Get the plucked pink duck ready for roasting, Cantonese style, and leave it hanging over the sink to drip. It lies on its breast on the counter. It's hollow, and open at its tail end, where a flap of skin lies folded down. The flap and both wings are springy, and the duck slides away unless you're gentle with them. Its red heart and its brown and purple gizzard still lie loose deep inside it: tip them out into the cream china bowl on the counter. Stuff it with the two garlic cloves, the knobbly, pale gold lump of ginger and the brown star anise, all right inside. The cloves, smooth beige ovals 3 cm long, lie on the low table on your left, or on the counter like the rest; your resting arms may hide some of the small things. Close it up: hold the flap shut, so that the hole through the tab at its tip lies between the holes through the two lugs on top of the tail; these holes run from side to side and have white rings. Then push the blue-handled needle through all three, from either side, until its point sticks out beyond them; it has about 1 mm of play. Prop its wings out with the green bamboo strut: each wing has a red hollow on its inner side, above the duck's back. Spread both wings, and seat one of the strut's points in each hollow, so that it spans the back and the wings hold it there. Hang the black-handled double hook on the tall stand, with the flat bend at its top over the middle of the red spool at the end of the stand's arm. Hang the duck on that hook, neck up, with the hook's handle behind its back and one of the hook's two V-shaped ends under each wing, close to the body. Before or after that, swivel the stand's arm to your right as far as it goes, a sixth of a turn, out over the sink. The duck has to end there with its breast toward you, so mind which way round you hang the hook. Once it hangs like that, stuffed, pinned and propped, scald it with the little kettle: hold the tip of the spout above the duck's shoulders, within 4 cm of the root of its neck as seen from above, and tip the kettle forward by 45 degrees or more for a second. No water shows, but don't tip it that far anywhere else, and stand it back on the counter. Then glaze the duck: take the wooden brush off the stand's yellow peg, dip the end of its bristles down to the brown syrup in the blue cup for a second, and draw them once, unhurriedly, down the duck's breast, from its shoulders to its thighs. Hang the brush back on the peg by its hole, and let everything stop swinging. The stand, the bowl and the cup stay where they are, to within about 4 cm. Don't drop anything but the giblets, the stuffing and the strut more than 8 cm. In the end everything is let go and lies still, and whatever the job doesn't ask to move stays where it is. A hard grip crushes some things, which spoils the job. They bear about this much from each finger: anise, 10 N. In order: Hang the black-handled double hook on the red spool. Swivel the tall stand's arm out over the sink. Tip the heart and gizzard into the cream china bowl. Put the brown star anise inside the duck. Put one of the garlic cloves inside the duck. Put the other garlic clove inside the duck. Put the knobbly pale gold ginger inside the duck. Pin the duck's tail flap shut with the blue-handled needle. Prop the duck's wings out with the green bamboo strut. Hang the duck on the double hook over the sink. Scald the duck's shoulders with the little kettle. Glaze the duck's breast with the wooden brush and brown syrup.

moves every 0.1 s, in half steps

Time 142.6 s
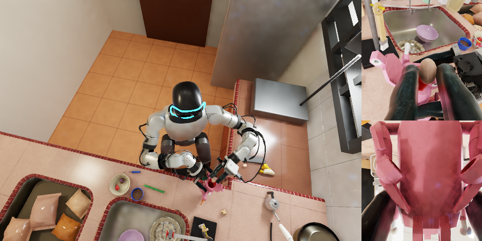C565 R535722272569550448562497578062e463710297 L535706274433540437427481566017e581706336

L499504482498498500500
L499502482
L499502482
L499502482
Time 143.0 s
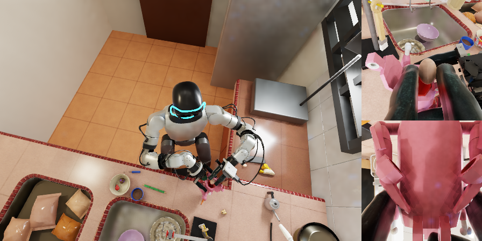C565 R535722272569550448562497578062e463710297 L534708272433541438427481566017e580707334

L500498484
L502494488
L505492493
L505492493
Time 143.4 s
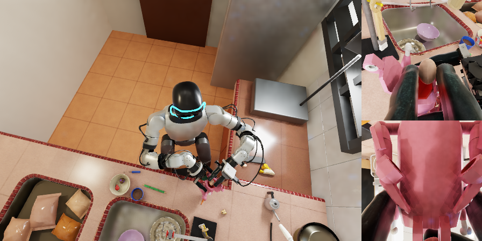C565 R535722272569550448562497578062e463710297 L533709271433541438427481566017e579707333

L505490493
L505492493
L505492495
L505492495
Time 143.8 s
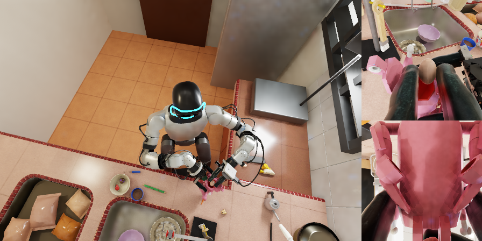C565 R535722272569550448562497578062e463710297 L533708271434541437427481565017e579707333

L502494498
L502496498
hold
hold
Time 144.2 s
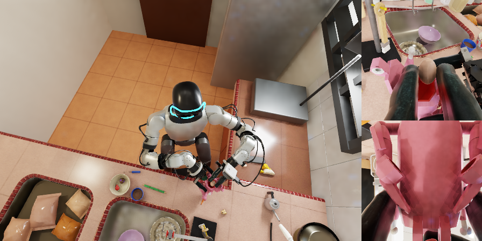C565 R535722272569550448562497578062e463710297 L534708270434540437426482565017e579707333

hold
L502502502
L504502503
L501502504500500500514
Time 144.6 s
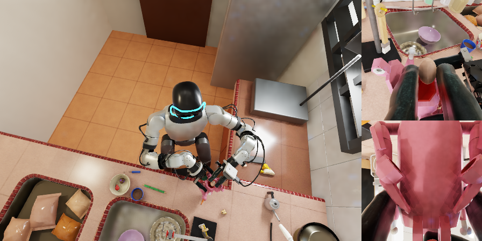C565 R535722272569550448562497578062e463710297 L534707271434540436426482565019e579707333

L499504506500502498512
L497504504500502498507
L499506504
L517490521502496502500
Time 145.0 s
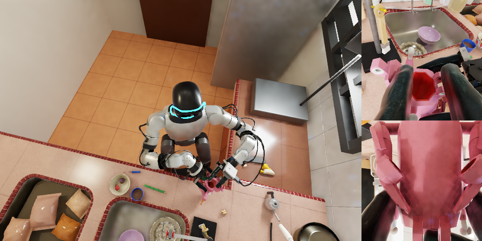C565 R535722272569550448562497578062e463710297 L534707271434539436426483565028e580707335

L530474541501494504500
L552476542502484512500
L566488534501476518500
L550494518500482514500
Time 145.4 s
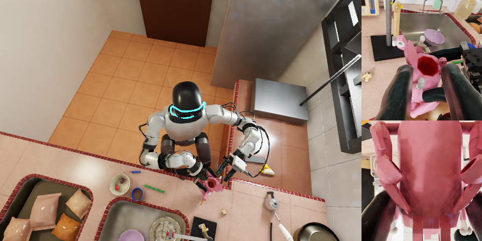C565 R535722272569550448562497578062e463710297 L544705277439536430421476556028e581708344

L550494516498480514500
L560504519500474514500
L554508516502478512500
L550516520503480505500
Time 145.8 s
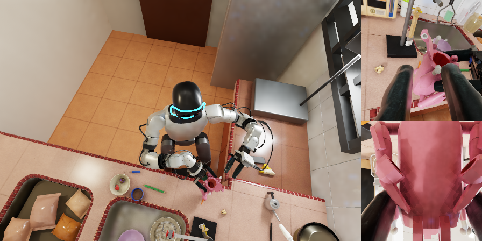C565 R535722272569550448562497578062e463710297 L553705280446531422416470546028e580711351

L555532524506476499500
L558544529510474499500
L550548530509478491505
L548558531512480488505
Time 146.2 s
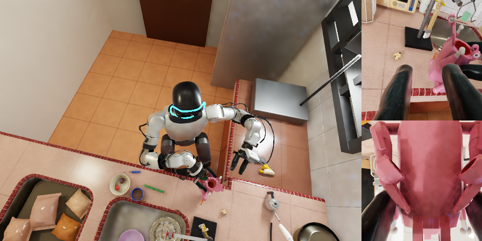C565 R535722272569550448562497578062e463710297 L563712284459536416410469531031e577714359

L544562533515480484500
L544562533515480484507
L543564535515482482507
L544566533515482482500
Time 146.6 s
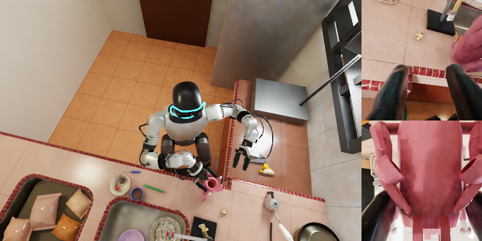C565 R535722272569550448562497578062e463710297 L571723290473546415405475517038e573715367

L544564533515482482507
L539568534517482484507
L539568536517482484500
L537570536517482484506
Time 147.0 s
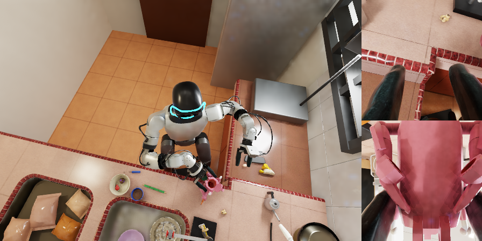C565 R535722272569550448562497578062e463710297 L579734295488554417401484503046e569716372

L539572536517482484505
L539572538518482485500
L539574536520484487500
L537578536522484489500
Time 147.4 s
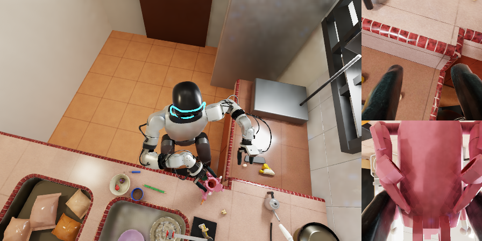C565 R535722272569550448562497578062e463710297 L586745300502561421401492491049e565717375

L535578538522484491500
L531582537525484496500
L527586534527484498500
L524584532526486500500
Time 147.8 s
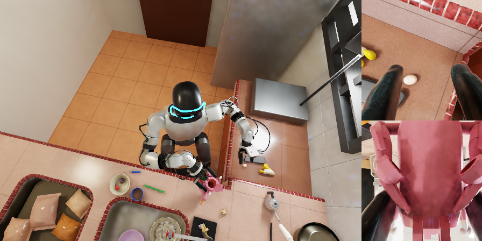C565 R535722272569550448562497578062e463710297 L593758305512570430402497480049e565719374

L513560524518492501500
L509550522518494503500
L507546519516494502500
L505546519516496502500
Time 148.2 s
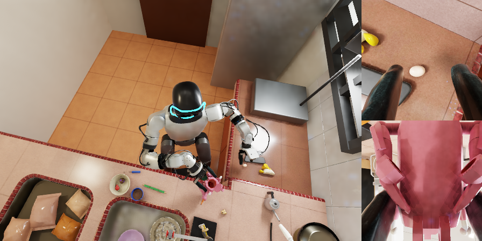C565 R535722272569550448562497578062e463710297 L595766307514575436403497475049e565720372

L503540521516496502500
L501534518514498502500
L502528516512498502500
L502526516510498501500
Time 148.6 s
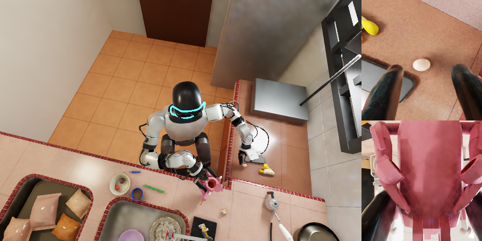C565 R535722272569550448562497578062e463710297 L597770308515579440404497473049e565721370

L500524514510498501500
L500522514510500501500
L498522514510500501500
L498518514508500501500
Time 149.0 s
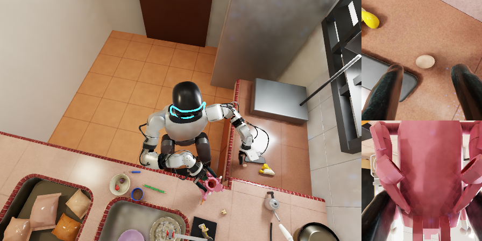C565 R535722272569550448562497578062e463710297 L597773309515580443404498471049e566721369

L496512512506502499500
L495508509
L495506509
L495506509
L495506509
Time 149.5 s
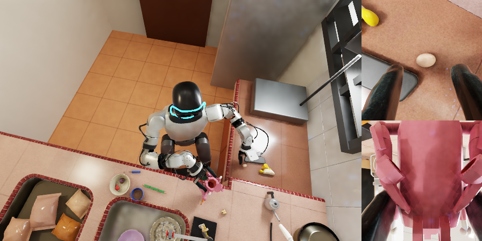C565 R535722272569550448562497578062e463710297 L597774309515581444404498471049e566721369

L495504507
L497502506
hold
hold
